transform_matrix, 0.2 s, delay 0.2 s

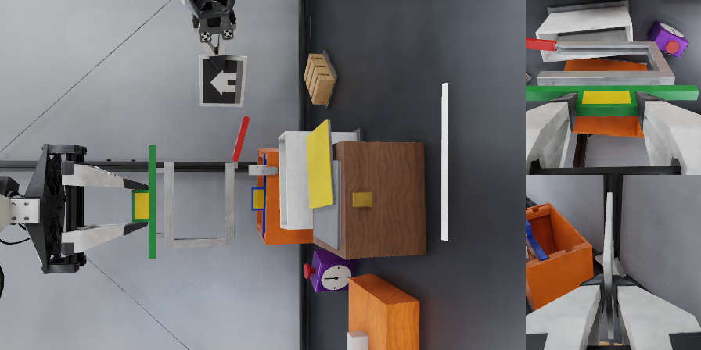R 274 -169 191, 64 75 -16, 76 -65 4, 4. L 168 52 303, 2 0 -100, 0 100 0, 40. Camera -297 11 227, 98 1 -17, -17 0 -98
right matrix: 0.077 0.761 0.644 0.274 0.150 -0.648 0.747 -0.169 0.986 0.039 -0.164 0.191; gripper: 0.004
left matrix: -1.000 0.000 0.025 0.168 0.001 1.000 0.005 0.052 -0.025 0.005 -1.000 0.303; gripper: 0.040

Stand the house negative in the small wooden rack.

right matrix: 0.142 0.659 0.738 0.291 0.149 -0.752 0.643 -0.181 0.979 0.018 -0.205 0.127; gripper: 0.000
left matrix: -1.000 0.000 0.025 0.168 0.000 1.000 0.004 0.052 -0.025 0.004 -1.000 0.303; gripper: 0.000
